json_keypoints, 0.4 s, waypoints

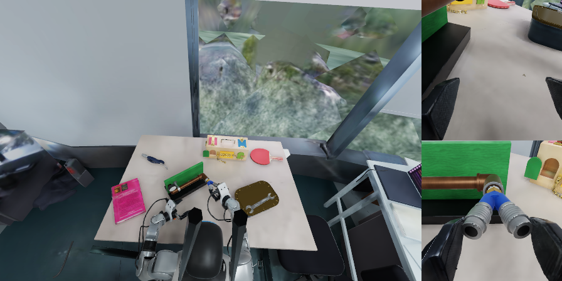R 382 -19 156, 74 58 -32, 61 -79 -2, 58. L 293 136 84, 66 -72 -22, -69 -70 19, 83. Camera -89 -6 1034, 69 3 -72, 8 -100 4
{"right": {"points": [293.0, -88.8, 195.0, 358.4, 12.1, 156.7, 406.3, -49.6, 155.5]}, "left": {"points": [213.8, 221.7, 110.3, 257.5, 99.8, 93.5, 328.9, 171.7, 74.2]}}

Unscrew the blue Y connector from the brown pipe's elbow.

{"right": {"points": [292.3, -88.3, 196.7, 360.9, -4.1, 135.5, 402.7, -33.0, 179.9]}}
